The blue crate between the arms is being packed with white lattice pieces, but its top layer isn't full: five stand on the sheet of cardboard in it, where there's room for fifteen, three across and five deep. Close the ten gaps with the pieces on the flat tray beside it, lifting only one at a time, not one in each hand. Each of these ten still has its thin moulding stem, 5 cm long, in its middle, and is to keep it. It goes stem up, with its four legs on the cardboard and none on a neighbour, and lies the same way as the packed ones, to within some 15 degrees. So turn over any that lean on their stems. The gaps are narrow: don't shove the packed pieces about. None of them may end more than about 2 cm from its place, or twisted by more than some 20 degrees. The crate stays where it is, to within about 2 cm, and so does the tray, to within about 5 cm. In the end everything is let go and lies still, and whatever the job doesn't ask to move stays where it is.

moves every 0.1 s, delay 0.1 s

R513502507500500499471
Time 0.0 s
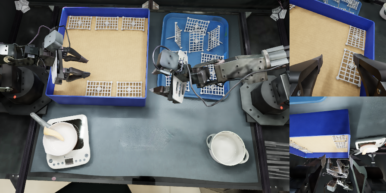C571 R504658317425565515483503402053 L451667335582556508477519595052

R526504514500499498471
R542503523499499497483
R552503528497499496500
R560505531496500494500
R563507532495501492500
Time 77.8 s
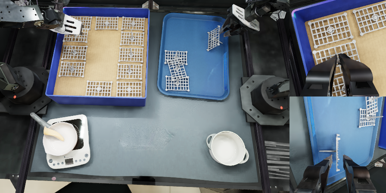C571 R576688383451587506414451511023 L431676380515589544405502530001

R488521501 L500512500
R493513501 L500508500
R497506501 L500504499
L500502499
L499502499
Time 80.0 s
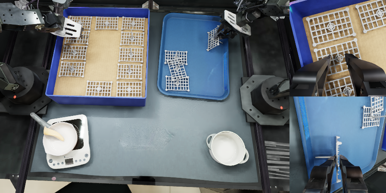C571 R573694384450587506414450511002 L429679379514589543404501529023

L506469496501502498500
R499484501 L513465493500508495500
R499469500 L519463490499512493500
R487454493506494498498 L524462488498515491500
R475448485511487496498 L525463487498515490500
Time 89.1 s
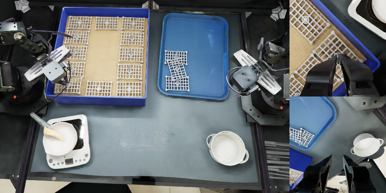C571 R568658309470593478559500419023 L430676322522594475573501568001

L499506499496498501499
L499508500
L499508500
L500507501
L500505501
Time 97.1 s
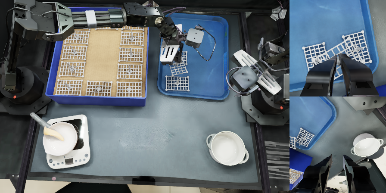C571 R568658309470593478559500419023 L532674349542590488524502597001

L446438522501470497499
L433456527501465499499
L426471533502461499499
L424479533502459499499
L423484532502459499499
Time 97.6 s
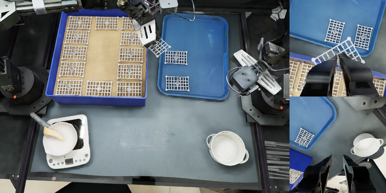C571 R568658309470593478559500419023 L501655361542589515463502593001

L423486533502459500499
L422490533502462501499
L421495533502464502499
L426512531502470501499
L431528529502474502499
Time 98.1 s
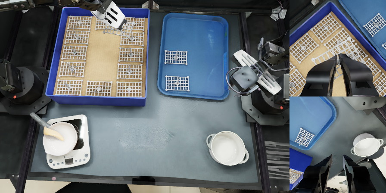C571 R568658309470593478559500419023 L468653374529589535420502559001

L455546520501485502499
L475556512501494502499
L491554506
L496548504
L498531503
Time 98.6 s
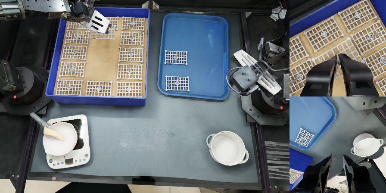C571 R568658309470593478559500419023 L460672378526589539415502552001

L498517502
L497508502
L498506502
L498506503
L499504502
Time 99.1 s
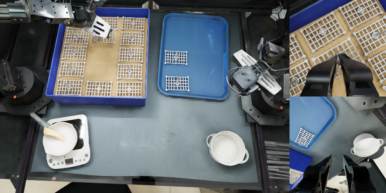C571 R568658309470593478559500419023 L460675378525589539415501552001

L499503501
hold
hold
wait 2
L500504502
L501508503502501500499
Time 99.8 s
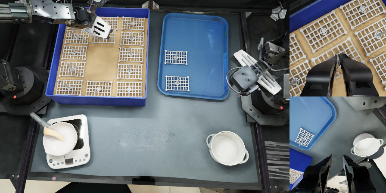C571 R568658309470593478559500419023 L459676378524589539415500552001

L501510503
L501510501
L500507500
L500503499
hold
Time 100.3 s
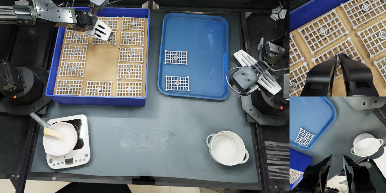C571 R568658309470593478559500419023 L459679379524588540415499552001

hold
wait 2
L501499500500500500524
L501498499500500500524
L500482497500500500517
L498466495
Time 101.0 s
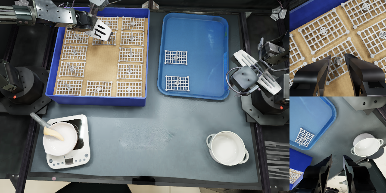C571 R568658309470593478559500419023 L458679379523589540414499552023

L511445489
L522435483
L544442475500503498500
L559454471499503498500
L572470469499503499500
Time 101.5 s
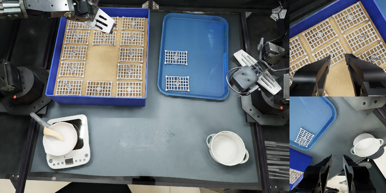C571 R568658309470593478559500419023 L469658371523589539415499553023

L576481469
L578495473
L577505477500502499500
L572521486
L567533493
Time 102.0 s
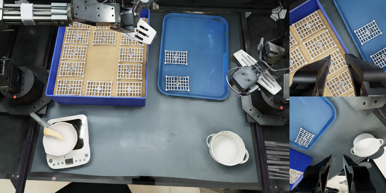C571 R568658309470593478559500419023 L504663360523590537416498554023

L555540501
L545541504500501497500
L535532506500501497500
L529524506501501497500
L518510506501500497500
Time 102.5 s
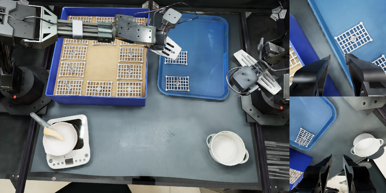C571 R568658309470593478559500419023 L519681361523590537417498556023

L510497505501500497500
L506489503501500497500
L505487504501500497500
L505487503500500497500
L505488503500500497500
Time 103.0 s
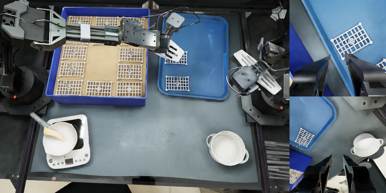C571 R568658309470593478559500419023 L520683361523590537417498556023

L504489502
L502492501
L501493501
L501494500
L501494500
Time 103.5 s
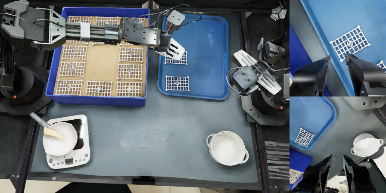C571 R568658309470593478559500419023 L521682362524590537417500555023

L501496500
L500497500
hold
hold
hold
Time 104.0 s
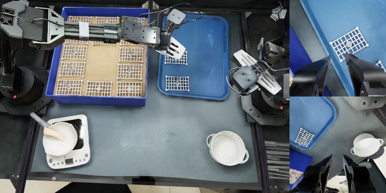C571 R568658309470593478559500419023 L521680362525589537417500556023

hold
L509503503
L518504505
L526509507
L528513508
L524520507
L519526506
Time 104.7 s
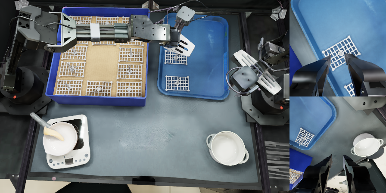C571 R568658309470593478559500419023 L532681365526589537417501556023

L511533502500499501500
L504537501
L502534500
L499533499
L497525499
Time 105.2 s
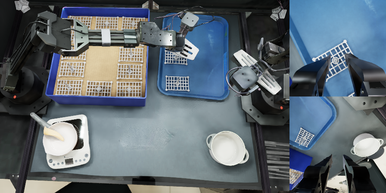C571 R568658309470593478559500419023 L535690365527589537417502556023

L496519499
L496514499
L495514499
L495513499
L495513499500499503491
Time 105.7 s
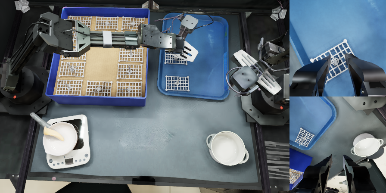C571 R568658309470593478559500419023 L535692365527589538417502555023

L497510499500500502491
L498506499500500501494
L499502498
hold
hold
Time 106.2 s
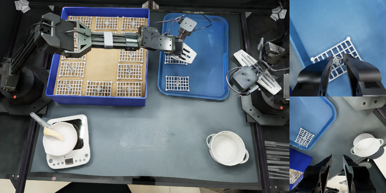C571 R568658309470593478559500419023 L534695366525589538416500555015

L501499499500500500484
L501500499500500500484
L501499499500500500495
hold
hold
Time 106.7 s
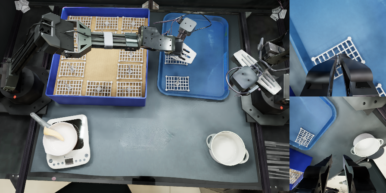C571 R568658309470593478559500419023 L534695366525589538416500555001

hold
L501483499
L501466500
L501443500
L501422499
L488412498500501497499
L475414497500500497499
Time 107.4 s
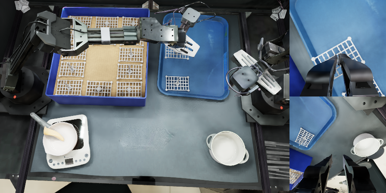C571 R568658309470593478559500419023 L531673365523590538416499554001

L457429495500500497499
L441449495
L431471494
L427483494500499499499
L423492495
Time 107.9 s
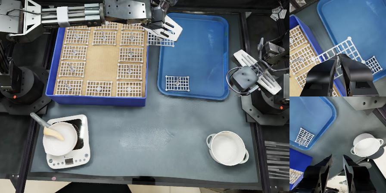C571 R568658309470593478559500419023 L508655363525589537416500554001

L419496496
L418500497
L417503497501498500499
L421515497
L424526496
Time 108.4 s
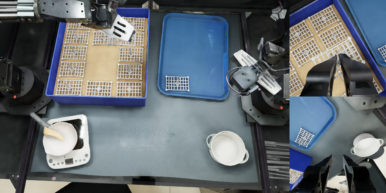C571 R568658309470593478559500419023 L474653360526589539415502553001

L445544498
L465555500
L483556500
L491550501
L495535501499500503499
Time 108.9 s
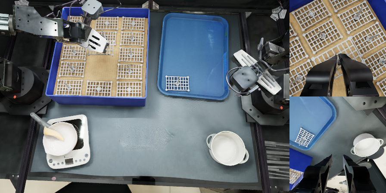C571 R568658309470593478559500419023 L459671360527588539415503553001

L496521502499499503499
L496512502500499503499
L495510501500499503499
L495510501499500504499
L496510500499500503499
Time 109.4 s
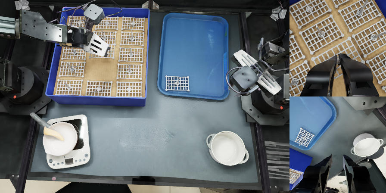C571 R568658309470593478559500419023 L459674360526588539415502552001

L496507501
L498505500
L499502501
hold
hold
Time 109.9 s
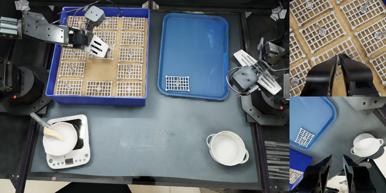C571 R568658309470593478559500419023 L458675360524589539415501552001

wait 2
L501504500502500500499
L501508501503500500499
L501510500
L502510499
L502506498
L502503498
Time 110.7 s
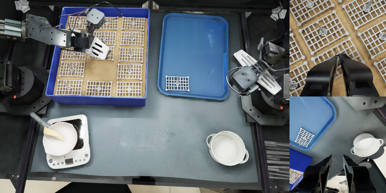C571 R568658309470593478559500419023 L458679361524588541414499552001

L501500498
L501500498
L501500498
L501500498
L501500498500501500523
L501499499500501500523
L499484496500501500517
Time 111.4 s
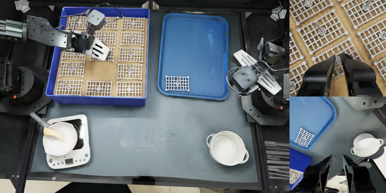C571 R568658309470593478559500419023 L459679361524588541415499552021

L497470494
L512456489
L529449484501502497500
L549458480501505497500
L562469479502507497500
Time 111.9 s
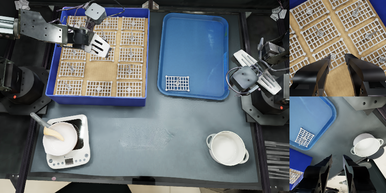C571 R568658309470593478559500419023 L465665355525588541416499554022

L571480480502507497500
L574484480503508497500
L574487481503508497500
L575487481503508496500
L575486481503509496500
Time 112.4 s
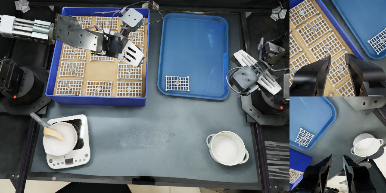C571 R568658309470593478559500419023 L495661346532586540422499563022

L575486480503509496500
L574492480503508496500
L573498480502507496500
L562515484502506496500
L551530486501505496500
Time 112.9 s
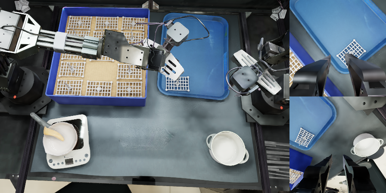C571 R568658309470593478559500419023 L527667337538584539430498572022

L532537492501503496500
L519537497501501496500
L510530500500501496500
L504527500
L502512501
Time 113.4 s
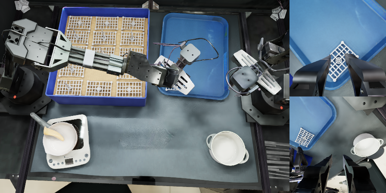C571 R568658309470593478559500419023 L533686335540583539432499573022

L502500502
L502493502
L502490502
L501490502
L501490502
L501491502
L502490501
L502491501
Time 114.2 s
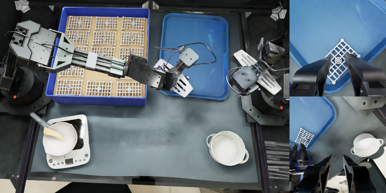C571 R568658309470593478559500419023 L534687335541583539432499574022

L501492501
L501495501
L500498501
hold
hold
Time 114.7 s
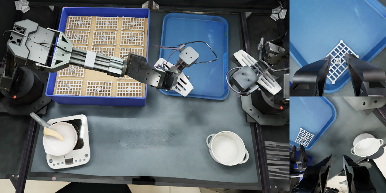C571 R568658309470593478559500419023 L534685335542582539432500574022

L500510501
L501521501
L500528501
L499533501
L498527501
L497519501
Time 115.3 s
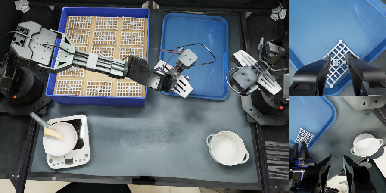C571 R568658309470593478559500419023 L535690335544581538432502574022

L497514501
L497513501
L497513501
L497513501501499502492
L498509501501499502492
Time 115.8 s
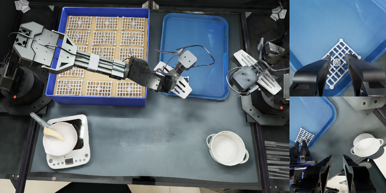C571 R568658309470593478559500419023 L534693336543582539432500573018

L499505500500500501494
L499503499
hold
hold
L500500499500500500484
